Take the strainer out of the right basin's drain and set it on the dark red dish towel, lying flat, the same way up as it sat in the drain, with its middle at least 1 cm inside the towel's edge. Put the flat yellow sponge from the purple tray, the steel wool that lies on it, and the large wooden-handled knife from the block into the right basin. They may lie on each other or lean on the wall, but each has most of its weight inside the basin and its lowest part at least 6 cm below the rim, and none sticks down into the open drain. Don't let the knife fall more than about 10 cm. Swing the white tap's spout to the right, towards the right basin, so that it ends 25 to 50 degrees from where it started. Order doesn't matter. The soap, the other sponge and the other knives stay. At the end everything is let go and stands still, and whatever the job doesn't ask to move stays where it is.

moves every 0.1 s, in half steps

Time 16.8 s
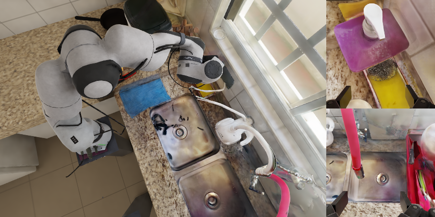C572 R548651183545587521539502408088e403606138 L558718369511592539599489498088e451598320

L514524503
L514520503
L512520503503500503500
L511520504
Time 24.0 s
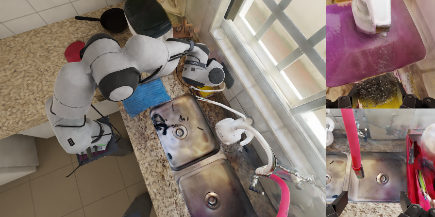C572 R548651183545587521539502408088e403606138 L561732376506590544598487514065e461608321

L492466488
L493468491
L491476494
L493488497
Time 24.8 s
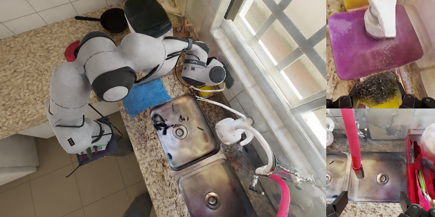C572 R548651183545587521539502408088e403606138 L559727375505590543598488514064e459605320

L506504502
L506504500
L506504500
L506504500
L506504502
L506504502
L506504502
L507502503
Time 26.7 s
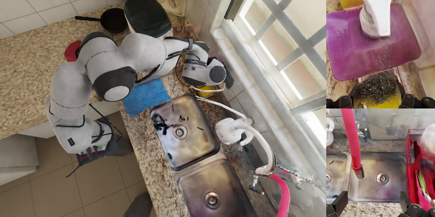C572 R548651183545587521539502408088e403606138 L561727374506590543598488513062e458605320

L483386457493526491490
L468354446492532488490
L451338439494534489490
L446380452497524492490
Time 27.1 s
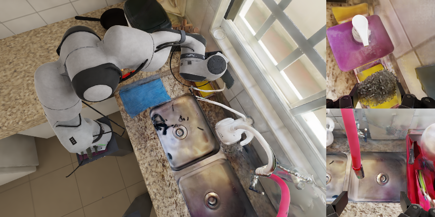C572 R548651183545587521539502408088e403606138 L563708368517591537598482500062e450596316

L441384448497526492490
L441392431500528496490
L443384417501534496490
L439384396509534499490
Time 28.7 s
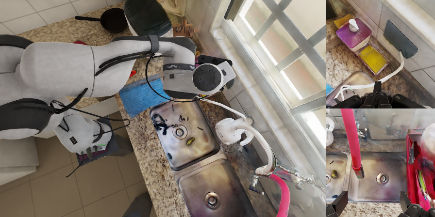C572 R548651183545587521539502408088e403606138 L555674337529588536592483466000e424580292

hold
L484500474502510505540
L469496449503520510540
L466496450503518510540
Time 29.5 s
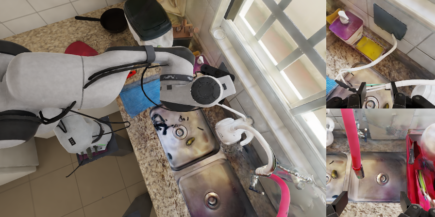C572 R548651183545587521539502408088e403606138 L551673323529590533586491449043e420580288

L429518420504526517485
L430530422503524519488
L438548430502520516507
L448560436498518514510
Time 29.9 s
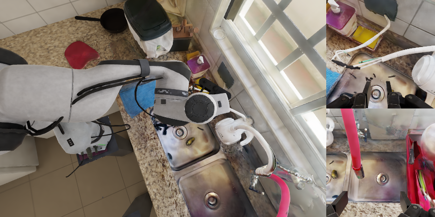C572 R548651183545587521539502408088e403606138 L545678310526592530579498439031e416579284

L457570442497514512510
L467578448496512509513
L478584448495512507508
L484590448493510506506
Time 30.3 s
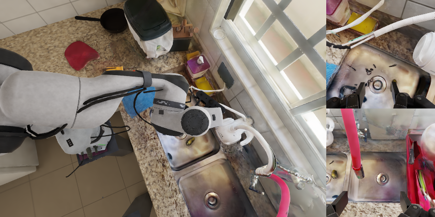C572 R548651183545587521539502408088e403606138 L541688302523593527575501433048e417579284

L490594451494510504508
L491594453494508504508
L493594454495508502507
L494594455495506502508
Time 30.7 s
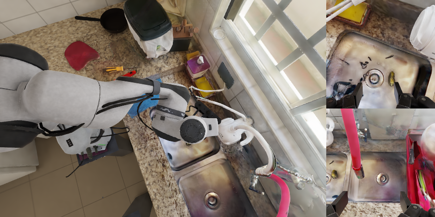C572 R548651183545587521539502408088e403606138 L540701294522595523571501429057e424580287

L494596457495506502508
L496598457495506502506
L497600460495504502500
L500602463495504502500
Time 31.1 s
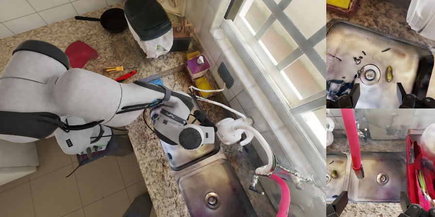C572 R548651183545587521539502408088e403606138 L540715288521596521567501426064e433583292

L501602466495504502500
L507602471495502502500
L512602477495502502500
L515602478
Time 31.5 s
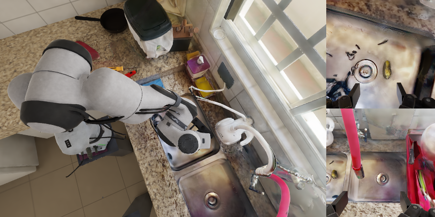C572 R548651183545587521539502408088e403606138 L539727284520596519565501424064e442587296

L518604481496502500500
L519604484
L519600486
L517576490496500499500
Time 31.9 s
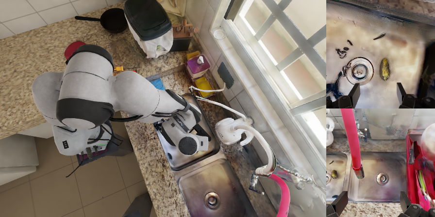C572 R548651183545587521539502408088e403606138 L540742282519597517564501423064e454594299

L517564490
L516552491
L516544493499500497500
L511540494
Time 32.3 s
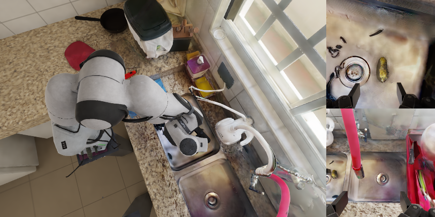C572 R548651183545587521539502408088e403606138 L542752281518597516564501423064e462600300

L510534496
L510528497
L508524497
L508522497
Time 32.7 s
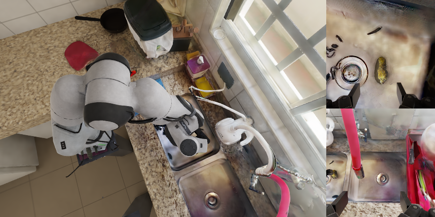C572 R548651183545587521539502408088e403606138 L542756280518597516563501423064e465603300

L508520497499500497500
L508520497
L505514498
L504510500
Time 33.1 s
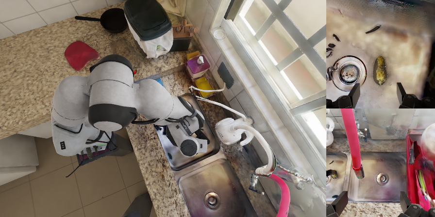C572 R548651183545587521539502408088e403606138 L543758280518597515563501422064e466605300

L504506500
L504502500
hold
hold
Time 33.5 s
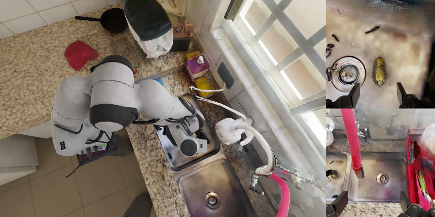C572 R548651183545587521539502408088e403606138 L543759280518597515563500422064e467606300

hold
hold
hold
hold
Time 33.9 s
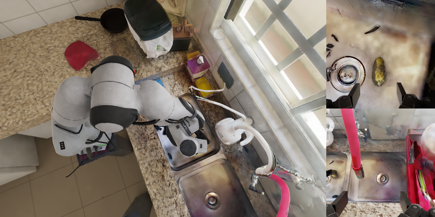C572 R548651183545587521539502408088e403606138 L543759280519597515563500423064e467606299

hold
hold
L505524504
L510548508
L515572510
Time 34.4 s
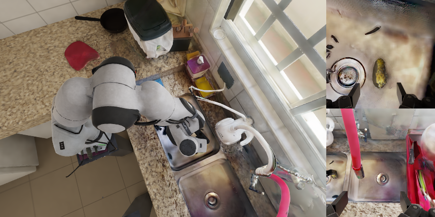C572 R548651183545587521539502408088e403606138 L544760281519597516563500423064e468607299

L518582509
L517568505
L518558503
L518548503
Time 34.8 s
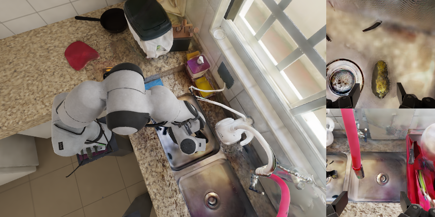C572 R548651183545587521539502408088e403606138 L545771283518597516563500423064e474615299

L516532502
L514528502
L513526501
L511526500
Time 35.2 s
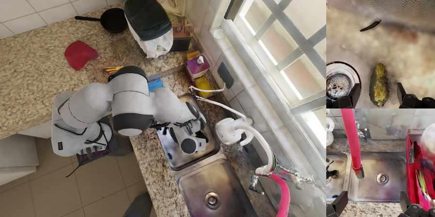C572 R548651183545587521539502408088e403606138 L546776283519597516563500423064e476619299

L509520499
L509520499
L508518501
L508520501
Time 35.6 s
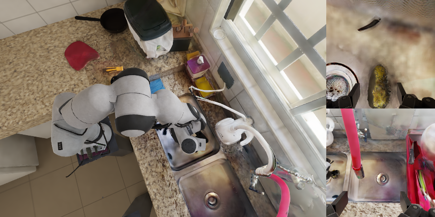C572 R548651183545587521539502408088e403606138 L547778283519597516563500423064e478621298

L508520501
L506518500
L507512499
L505508498
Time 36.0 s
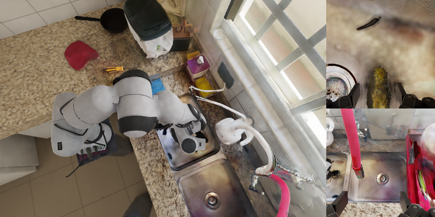C572 R548651183545587521539502408088e403606138 L547781284519597516563500423064e479623298

L505504498500500500460
L505502498500500500460
L503500499500500500460
L503500499500500500460
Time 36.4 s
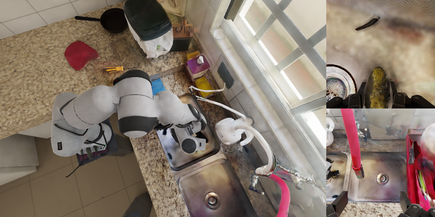C572 R548651183545587521539502408088e403606138 L548781284519597516563500422038e479623298

L503500499500500500460
L500502500499500502467
L500502500499500502475
L500502500499500502476
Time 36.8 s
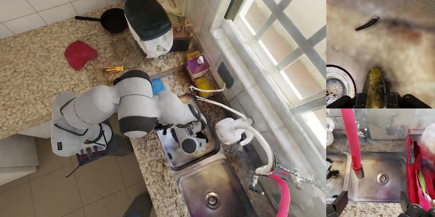C572 R548651183545587521539502408088e403606138 L548781284519597516563500422024e479623298

L500500500499500502476
hold
hold
hold
hold
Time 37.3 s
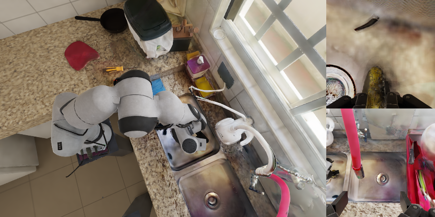C572 R548651183545587521539502408088e403606138 L548781283519597515563500423023e479623298

hold
hold
hold
hold
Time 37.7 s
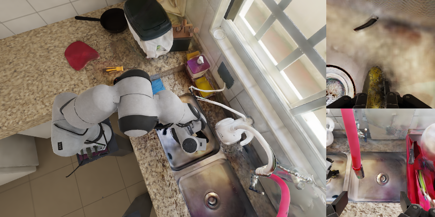C572 R548651183545587521539502408088e403606138 L548781283518597515563500422023e479624299

hold
hold
hold
hold
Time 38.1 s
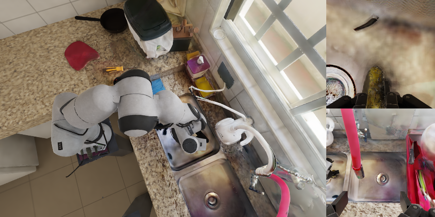C572 R548651183545587521539502408088e403606138 L548781283518597515563500422023e479623299

L494468498
L490436494
L487402488
L479374487503504499490
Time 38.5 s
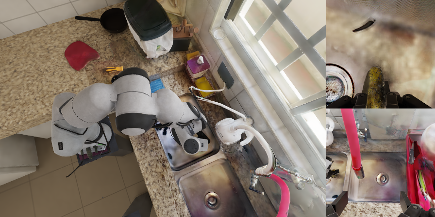C572 R548651183545587521539502408088e403606138 L549776281518597514563499423023e477620299

L478362480506516500490
L474362472510528502490
L476374462512540503490
L479386457514548503490
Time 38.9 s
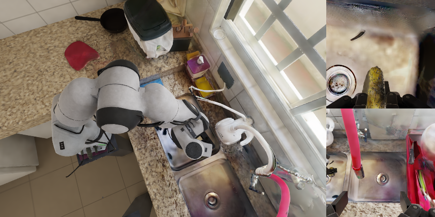C572 R548651183545587521539502408088e403606138 L550760276520597514554501416023e470609299

L481396456514552503490
L486402455514552503490
L490412455514552503490
L494420455514554502490
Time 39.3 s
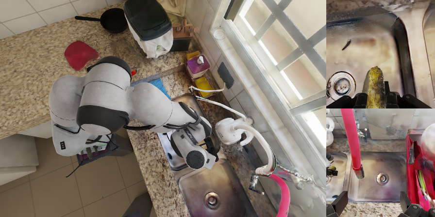C572 R548651183545587521539502408088e403606138 L550745266522597514526508404023e463602296

L500436451516554502490
L505450446516554502490
L511468440517552500490
L521478433518552499490
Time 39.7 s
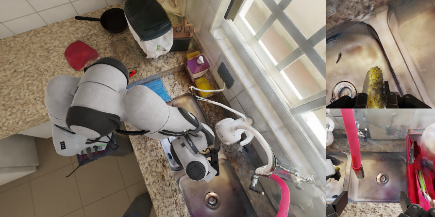C572 R548651183545587521539502408088e403606138 L551739257524596514498515401023e461599294

L528486429518552499490
L537492424519554497490
L542498422519556497490
L545504421519556497490
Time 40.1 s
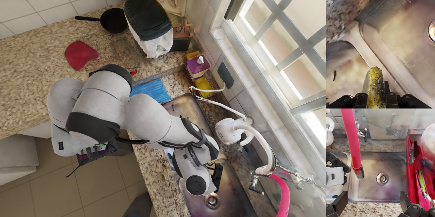C572 R548651183545587521539502408088e403606138 L554737246528595515472523407023e463601290

L545508421517554496490
L545508421517554496490
L544524427519554497490
L544540429519554497490
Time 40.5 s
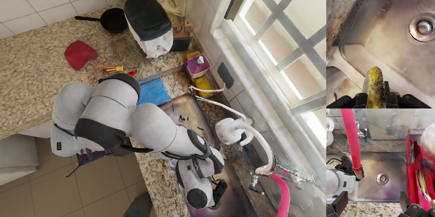C572 R548651183545587521539502408088e403606138 L558738235532594513448530420023e467606286

L541564441519550497490
L538582448517548496490
L535584462515540495490
L532590468513536494490
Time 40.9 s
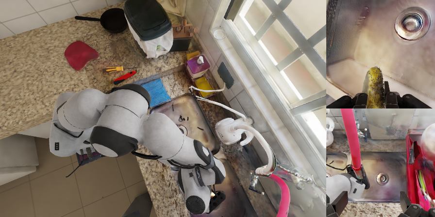C572 R548651183545587521539502408088e403606138 L561747228535593513433535435023e473613283

L534590468511536494490
L533594466511536494490
L530572469507530494490
L529574466505530493490
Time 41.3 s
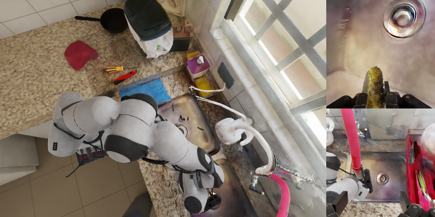C572 R548651183545587521539502408088e403606138 L562760226537592514424539448023e478622280

L531570467506530491490
L530568469506528491490
L525554471505524493490
L523548475502518494490
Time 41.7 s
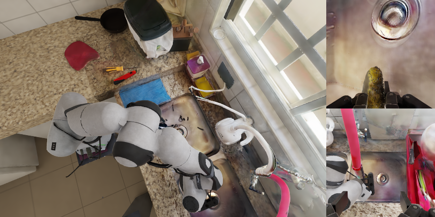C572 R548651183545587521539502408088e403606138 L564770224539591514419541458023e482630276

L523538479500516494490
L526534484499514493490
L520524487498512495490
L520522489498510495490
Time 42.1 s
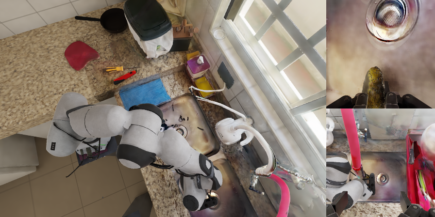C572 R548651183545587521539502408088e403606138 L566776223540591513417542462023e483636275

L518518488498508495490
L518518488498508495490
L516520487498508495490
L516522487498508495490
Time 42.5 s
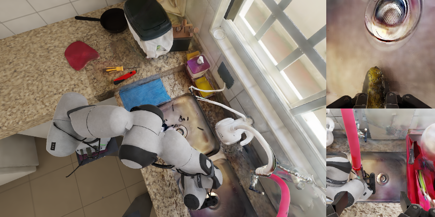C572 R548651183545587521539502408088e403606138 L567778223540591513417542462023e484638275

L514518486498506495490
L514512486498506495521
L512506486498508495521
L510506487498508495521
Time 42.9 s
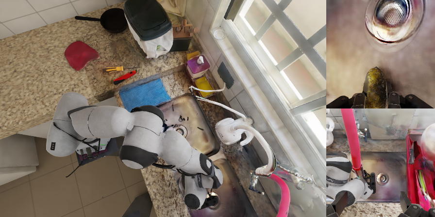C572 R548651183545587521539502408088e403606138 L568779223540591513417542462034e484639275

L507508488498508495514
L503510488498506495505
L497512490
L500500500500500500500
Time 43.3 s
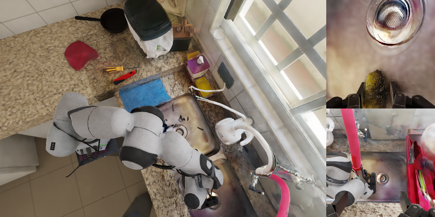C572 R548651183545587521539502408088e403606138 L569779222542590512417543465044e484639274

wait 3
L489486496
L476472490
L464458488
L454442486
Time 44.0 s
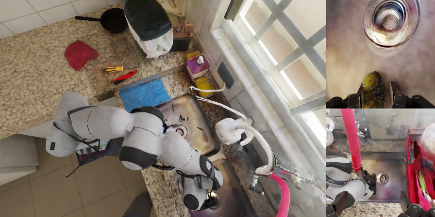C572 R548651183545587521539502408088e403606138 L568778221542590511417543465043e484639274

L451412493
L451388504
L448360527506496496500
L445342547514498493500
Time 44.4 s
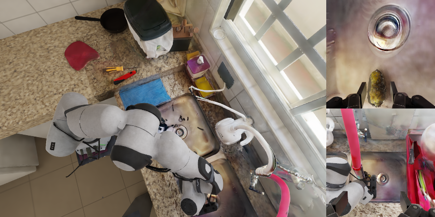C572 R548651183545587521539502408088e403606138 L565766218543590510417544466043e480628274

L448374550513496494500
L449386572524498488500
L450398592533498483500
L452400608542500476500
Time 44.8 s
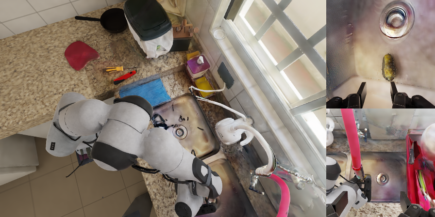C572 R548651183545587521539502408088e403606138 L561751225548586518419551472043e473615275

L456394616548502472500
L458402615546504476500
L459410613542504480500
L460420609538504485500
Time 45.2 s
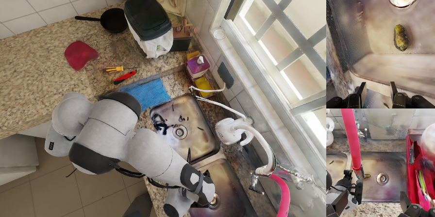C572 R548651183545587521539502408088e403606138 L558742239556576534423563487043e465605273

L462436612538506492500
L463446614538506496500
L463452614539508500500
L468458584530508501500
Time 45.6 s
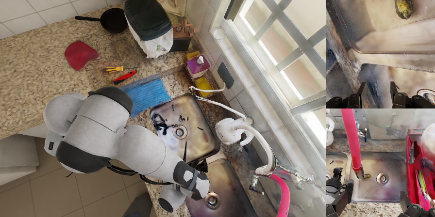C572 R548651183545587521539502408088e403606138 L555738252557570543423564498043e461601274

L469458582530508501500
L469458587533508503500
L466458601537510504500
L471462579529508503500
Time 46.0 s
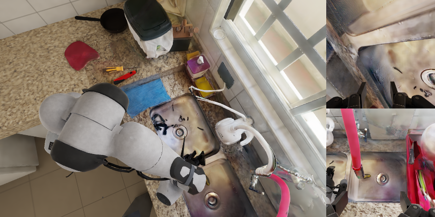C572 R548651183545587521539502408088e403606138 L552736264556565551422561508043e459599276

L470460581529508503494
L469458587531508504494
L469456599536510506500
L472460579529508503500
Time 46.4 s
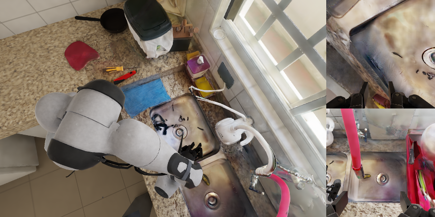C572 R548651183545587521539502408088e403606138 L549734277556559558420556520037e457597277

L472462581528508505500
L471462588530510506500
L469462599534512507500
L474464582526508506500
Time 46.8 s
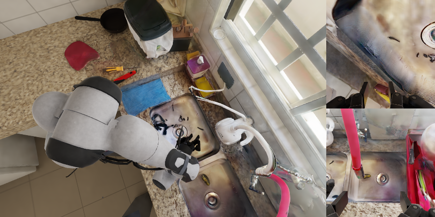C572 R548651183545587521539502408088e403606138 L547733288556553564418550529037e456596278

L473466584526508506500
L476464587527510509500
L474464597530512510500
L477468579525510508500
